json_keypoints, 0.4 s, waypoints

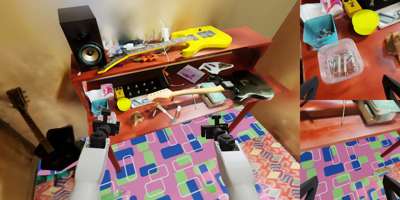R 592 -296 127, 78 -10 -61, 0 -99 15, 89. L 600 278 141, 80 5 -59, -2 -99 -11, 89. Base. Camera 158 57 855, 65 -1 -76, 0 -100 1
{"right": {"points": [497.8, -284.3, 200.7, 592.2, -241.9, 119.0, 591.7, -349.8, 135.4]}, "left": {"points": [503.4, 272.3, 212.3, 598.7, 224.1, 134.8, 600.9, 332.7, 147.2]}, "base": [0.0, 0.0, 0.000]}

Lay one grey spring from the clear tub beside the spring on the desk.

{"right": {"points": [497.8, -284.4, 200.7, 592.3, -242.0, 119.2, 591.8, -349.8, 135.5]}, "left": {"points": [503.5, 272.3, 212.3, 598.7, 225.8, 135.0, 600.9, 331.0, 147.0]}, "base": [1.6, 0.0, -0.001]}
